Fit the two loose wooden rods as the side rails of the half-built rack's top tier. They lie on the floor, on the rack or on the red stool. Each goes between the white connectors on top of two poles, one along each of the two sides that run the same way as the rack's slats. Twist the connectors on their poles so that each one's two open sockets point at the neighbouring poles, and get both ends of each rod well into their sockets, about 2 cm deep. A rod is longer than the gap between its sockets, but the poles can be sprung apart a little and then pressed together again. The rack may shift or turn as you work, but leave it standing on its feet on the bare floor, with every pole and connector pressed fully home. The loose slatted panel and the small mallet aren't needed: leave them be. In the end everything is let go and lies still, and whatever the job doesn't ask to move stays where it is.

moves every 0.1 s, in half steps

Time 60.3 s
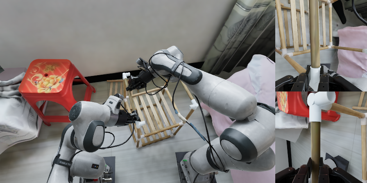C559 R479696373427564476563577511018e585623288 L495693326560578519575437520022e417669202

L495502514494500502490
L496500508
L496500506
L496500504
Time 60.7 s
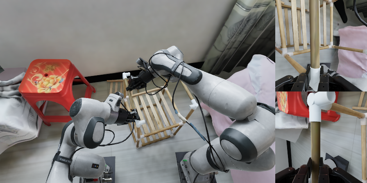C559 R479696373427564476563577511018e585623288 L494693327560578517575438521022e418666204

L496500504
L496500504
L496500504
L498500504
L498500504
L498500504
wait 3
R500502496 L498500504
R502502492 L498502506498500498490
R502502490 L498502508
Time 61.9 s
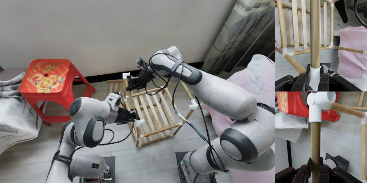C559 R479696373427564476563577511018e585623288 L494693328560578516575438522022e418665205

R505502488 L500502508
R505502486 L500502508498500500490
R503502482 L498504508
R503504480 L498504510496500500490
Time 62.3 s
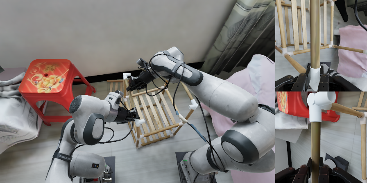C559 R479696372427564477563577510018e586622287 L494693329561578514575438522022e418663206

R503504478 L495504512e520492503
R503504482 L498504510e518496501
R503504484 L498504508
R503504486 L498504506
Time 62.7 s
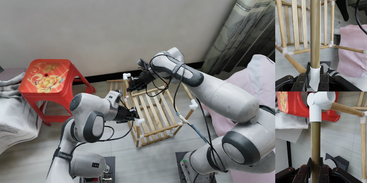C559 R479696372427564477563577510018e586622286 L494694329561579513575438523022e420661207

R503504486 L498504506
R503504486 L498504506
R503504486 L498504506
R503504486 L498504506
R503504486 L498504504
R503504486 L498504504
R501502486 L498504504
R501502486 L498504504
R503502486 L498504504
R503504486 L498504504
R501504488 L500504506500500498490
R501504488 L500504508500504498490
R500502490 L498504510498500498490
R500504490 L498506510498494500490
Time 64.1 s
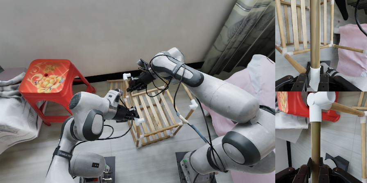C559 R479696371427564477563577510018e586622286 L494694330561578512575438523022e420660207

R500502490 L498504508
R501502488 L498506506500500500490
R501502488 L498506506
R501502488 L498506506e510494504
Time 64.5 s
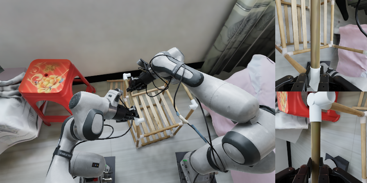C559 R479696371427564477563577510018e586622286 L493694330562578512575438523022e421660208

R501502488 L500504506e510498500
R501502488 L500504506
R501502488 L500504506
R501502488 L498504506
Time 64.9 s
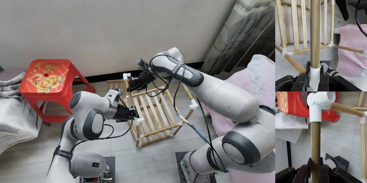C559 R479696372427564477563577510018e586622286 L494694330561578511575438523022e422660208

R501502488 L498504506
R501502488 L498504506
R501502488 L498504506
R501502488 L498504506
R501502488 L498504506
R501502488 L498504506
R501502488 L498504506
R501502488498498500527 L498504506500498500523
R501502488498498500527 L498504506500498500523
R501502488498498500526 L498504506500498500523
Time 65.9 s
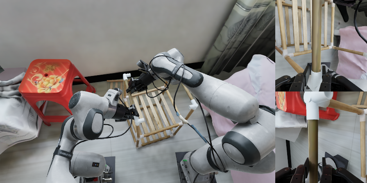C559 R480697370427564476564576511033e586622286 L493694332561578513575438523034e422660208

R498492498502500502516 L506504494498502500514
R498492500500500502507 L506500494498500498506
L504500496
hold
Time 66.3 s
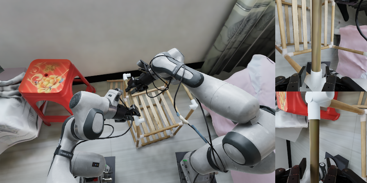C559 R480697370427564476563577510045e586622286 L493694331561578512575438524044e422660208

hold
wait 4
R520482505 L478472497
R539464512 L458446492
R555444517 L449428488
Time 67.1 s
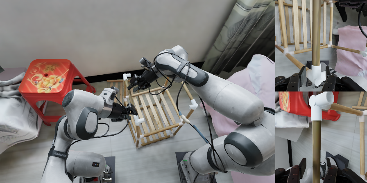C559 R485691372426563476563577511045e588622284 L488687330562577512574437524044e421660207

R555438515 L458430490
R543432512 L468428497
R537426512 L470424497
R518456507 L482456499
